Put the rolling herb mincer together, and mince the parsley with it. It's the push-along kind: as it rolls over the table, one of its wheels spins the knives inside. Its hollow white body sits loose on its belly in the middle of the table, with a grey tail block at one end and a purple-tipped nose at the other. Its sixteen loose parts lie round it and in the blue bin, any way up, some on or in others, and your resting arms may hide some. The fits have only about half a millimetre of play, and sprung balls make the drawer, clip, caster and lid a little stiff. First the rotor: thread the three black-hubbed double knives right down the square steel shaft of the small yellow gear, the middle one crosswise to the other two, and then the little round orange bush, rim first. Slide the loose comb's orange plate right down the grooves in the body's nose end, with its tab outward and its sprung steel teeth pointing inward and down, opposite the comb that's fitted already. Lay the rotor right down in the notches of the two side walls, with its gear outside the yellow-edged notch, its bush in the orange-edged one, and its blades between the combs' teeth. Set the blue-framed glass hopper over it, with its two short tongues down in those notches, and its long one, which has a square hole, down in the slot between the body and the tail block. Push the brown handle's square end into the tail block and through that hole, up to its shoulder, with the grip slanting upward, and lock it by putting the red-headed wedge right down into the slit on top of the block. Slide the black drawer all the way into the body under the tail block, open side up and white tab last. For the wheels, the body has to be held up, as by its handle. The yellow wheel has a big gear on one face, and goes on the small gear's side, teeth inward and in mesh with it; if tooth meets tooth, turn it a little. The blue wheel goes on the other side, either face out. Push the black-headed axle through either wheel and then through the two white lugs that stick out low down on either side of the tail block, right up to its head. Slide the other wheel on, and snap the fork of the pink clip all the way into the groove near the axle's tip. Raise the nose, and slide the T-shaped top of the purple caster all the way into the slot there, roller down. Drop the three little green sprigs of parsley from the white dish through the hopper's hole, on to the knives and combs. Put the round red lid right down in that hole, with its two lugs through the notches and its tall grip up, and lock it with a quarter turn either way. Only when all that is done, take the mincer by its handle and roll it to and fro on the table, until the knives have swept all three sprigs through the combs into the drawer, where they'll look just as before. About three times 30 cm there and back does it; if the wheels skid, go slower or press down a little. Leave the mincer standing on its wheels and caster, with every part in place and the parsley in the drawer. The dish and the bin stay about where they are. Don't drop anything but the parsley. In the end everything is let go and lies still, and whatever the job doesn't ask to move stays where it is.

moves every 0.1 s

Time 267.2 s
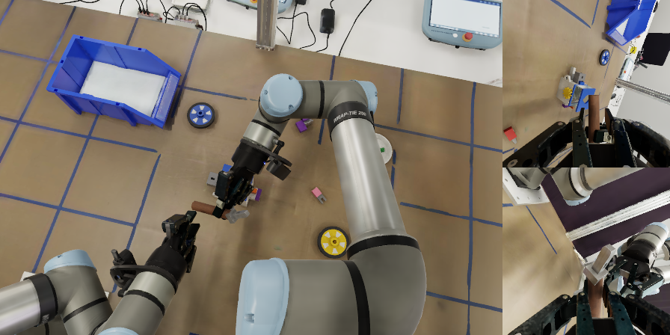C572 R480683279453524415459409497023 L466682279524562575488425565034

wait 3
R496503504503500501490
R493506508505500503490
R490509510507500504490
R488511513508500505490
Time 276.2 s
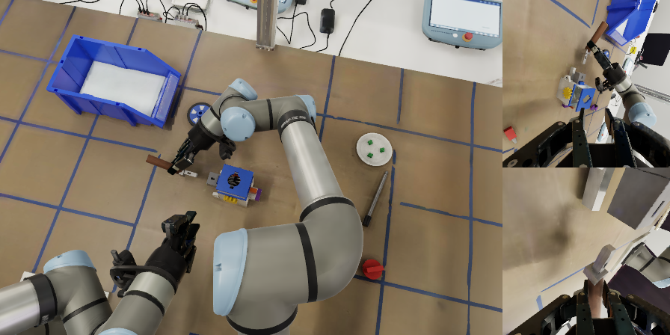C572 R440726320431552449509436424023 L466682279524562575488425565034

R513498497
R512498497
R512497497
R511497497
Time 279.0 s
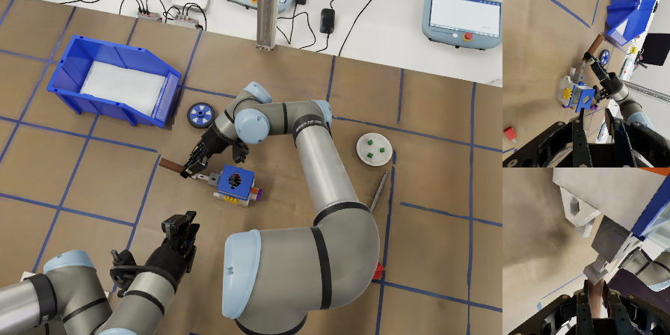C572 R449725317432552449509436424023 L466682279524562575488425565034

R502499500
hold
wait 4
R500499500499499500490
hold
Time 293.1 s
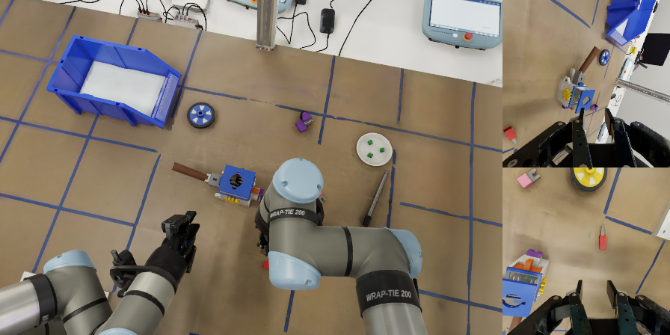C572 R504701270484597484507485401041 L466682279524562575488425565034

R513510482506498494500
R512512482506498495500
R512513482506498495500
R512513482506498495500
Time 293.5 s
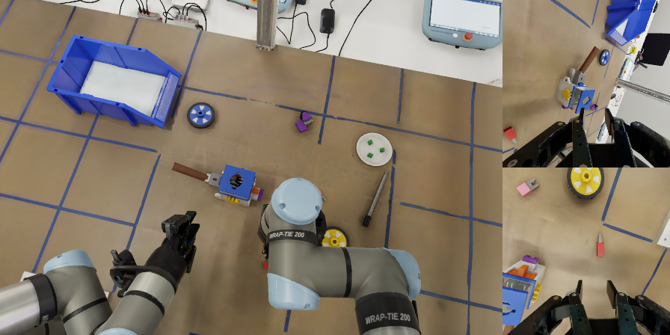C572 R507703266488599488508489401041 L466682279524562575488425565034

R513513482506498495500
R513513483506498495500
R510511486504498496500
R509513487504498496500
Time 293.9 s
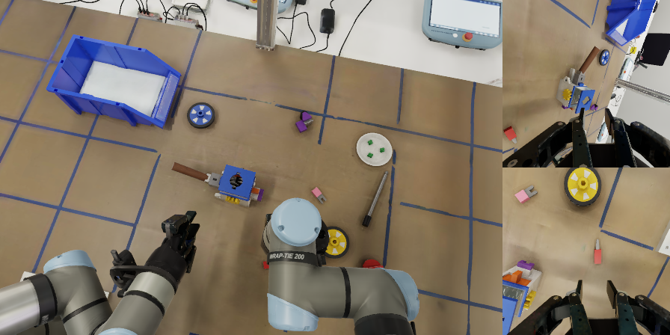C572 R510706262493599493510494401041 L466682279524562575488425565034

R508515489503499496500
R507516489503499496500
R507517490503499497500
R506517490503499497500
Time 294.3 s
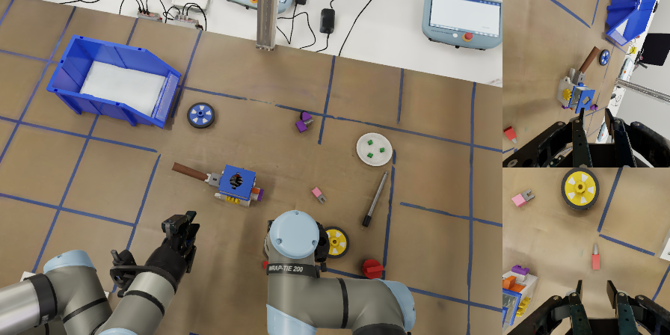C572 R512710260496600495510496401041 L466682279524562575488425565034

R505516491503499497500
R505514491503499498500
R505513492503499498500
R504512493502499498500
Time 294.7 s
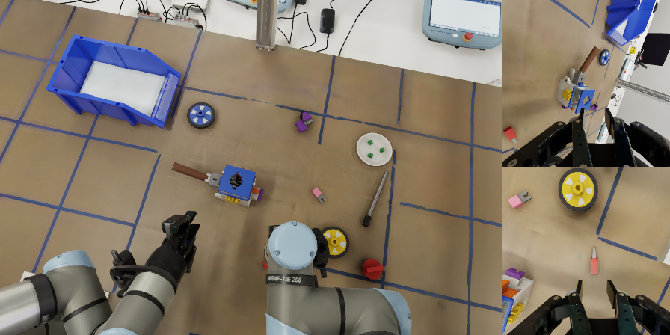C572 R513714258498600498511498401041 L466682279524562575488425565034

R504511494
R503509495502499498500
R502508496
R502508497
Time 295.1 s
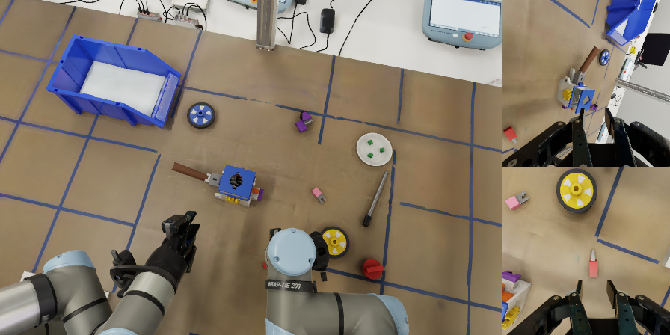C572 R514716257499600499512499401041 L466682279524562575488425565034

R501507497
R501507498
R500507498
R500507498
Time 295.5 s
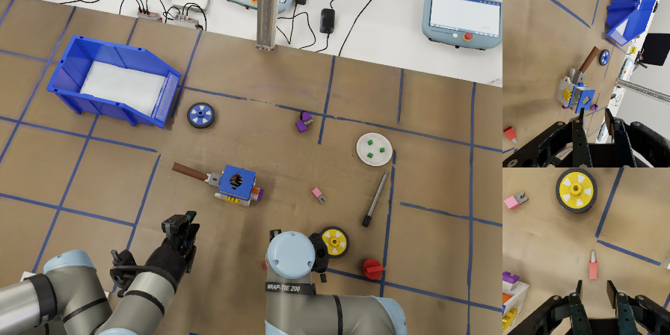C572 R514717256500600500512500401041 L466682279524562575488425565034

R500506498
R500506498
R500505498
R500505498
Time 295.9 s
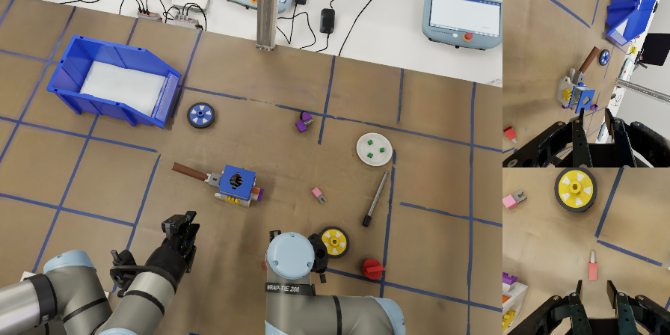C572 R514719256500600500512500401041 L466682279524562575488425565034

R500505499
R501505499
R501505499
R501505499
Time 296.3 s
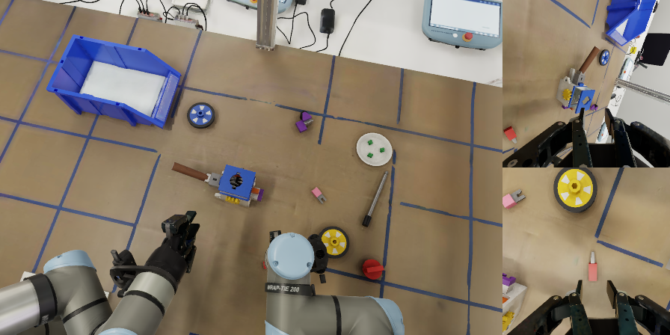C572 R514720256500600500512500401041 L466682279524562575488425565034

R500505498
R500505498
R500505498
R500504499
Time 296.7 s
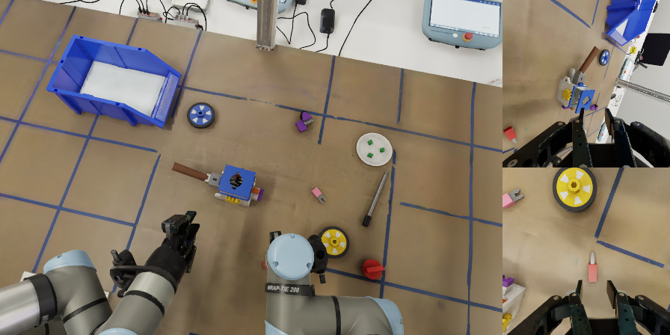C572 R515721256500600500512500401041 L466682279524562575488425565034

R500503499
hold
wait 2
R500504499
R500507499
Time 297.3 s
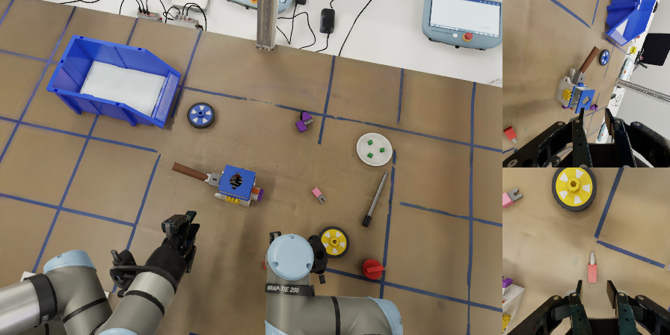C572 R515722256500600500512500401041 L466682279524562575488425565034

R500509500
R500510500
R500510500
R500509500
